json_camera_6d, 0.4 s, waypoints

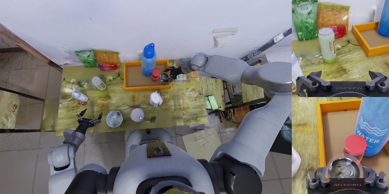R 134 -154 918, -60 15 79, 9 -96 25, 77. L -330 85 767, 14 -62 77, 98 20 -2, 102. Camera 957, 1 -26 -97
{"right": {"position": [0.134, -0.154, 0.918], "rotation": [-0.797, -0.220, -0.563, 0.091, -0.964, 0.249], "gripper": 0.077}, "left": {"position": [-0.330, 0.085, 0.767], "rotation": [0.138, -0.761, -0.634, 0.981, 0.195, -0.021], "gripper": 0.102}}

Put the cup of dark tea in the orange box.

{"right": {"position": [0.136, -0.149, 0.936], "rotation": [-0.800, -0.219, -0.558, 0.090, -0.964, 0.249], "gripper": 0.073}, "left": {"position": [-0.330, 0.085, 0.767], "rotation": [0.138, -0.761, -0.634, 0.981, 0.195, -0.021], "gripper": 0.102}}
